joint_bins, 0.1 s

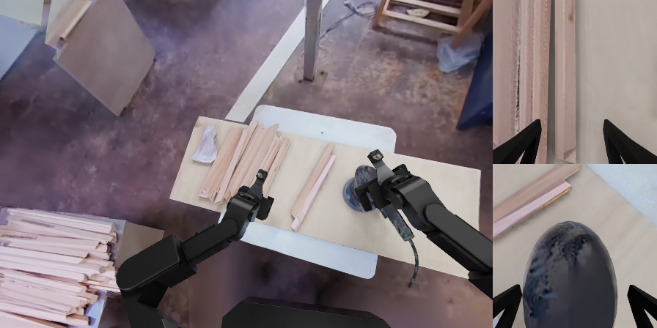R joints -83 37 84 -88 -84 -19 66, 672 -149 124, 36 23 -91, 53 -85 0, 99. L joints 66 -41 -76 99 72 35 -65, 631 176 43, 40 -15 -90, -35 -94 1, 57. Torso joints 300. Base. Camera 425 57 952, 33 18 -93, 10 -98 -15

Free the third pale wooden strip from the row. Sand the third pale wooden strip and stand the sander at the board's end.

128 128 128 128 128 128 128 253 128 128 128 128 128 128 129 98 128 128 128 128
